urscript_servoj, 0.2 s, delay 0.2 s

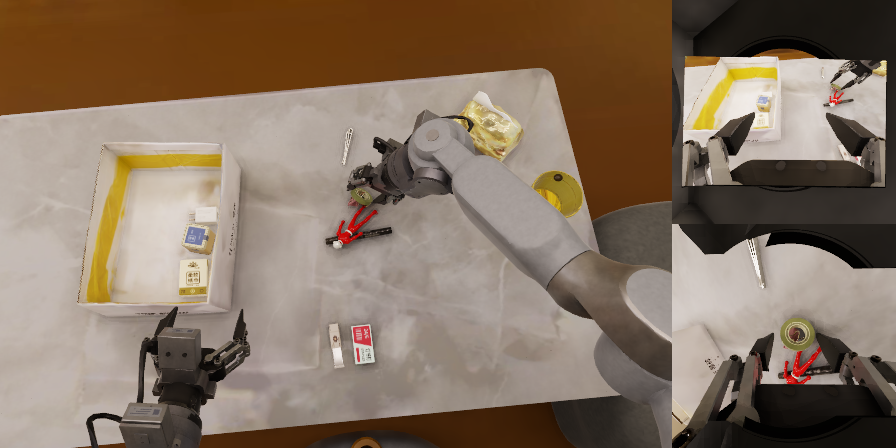R joints 2 77 -56 37 147 -37 40, 649 -46 33, 14 34 -93, -39 -84 -36, 61. L joints 82 -38 -16 -136 -58 32 -40, 419 219 229, 80 -11 -58, -14 -99 0, 98. Camera 317 37 955, 29 -3 -96, -10 -100 0
servoj([0.0423, 1.3362, -0.9705, 0.6417, 2.5664, -0.6407, 0.6947]) # right
rq_move(97) # right
servoj([1.4272, -0.6642, -0.2788, -2.3755, -1.0133, 0.5542, -0.6949]) # left
rq_move(0) # left

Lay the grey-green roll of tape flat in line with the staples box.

servoj([0.0378, 1.3448, -0.9763, 0.6228, 2.5569, -0.6480, 0.6814]) # right
rq_move(163) # right
